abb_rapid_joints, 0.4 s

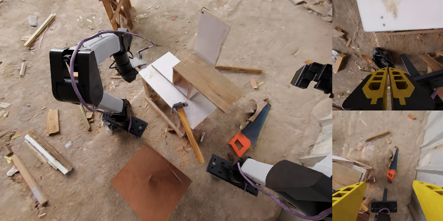R joints -13 77 97 -82 -6 -11, 278 -310 298, 47 1 -88, 0 -100 -1, 94. L joints 19 75 46 -61 -1 43, 184 331 64, 0 1 -100, -41 -91 -1, 2. Camera -120 -33 692, 34 19 -92, 44 -90 -3
T_ROB_R: MoveAbsJ [-12.7,77.2,97.0,-82.3,-6.1,-11.3], vmax, fine, tool0;
T_ROB_R: g_MoveTo 94.4;
T_ROB_L: MoveAbsJ [19.3,75.1,46.1,-61.0,-0.5,43.4], vmax, fine, tool0;
T_ROB_L: g_MoveTo 1.9;

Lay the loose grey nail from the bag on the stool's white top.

T_ROB_L: MoveAbsJ [7.0,84.6,54.9,-61.0,-0.3,33.1], vmax, fine, tool0;
T_ROB_L: g_MoveTo 0.5;
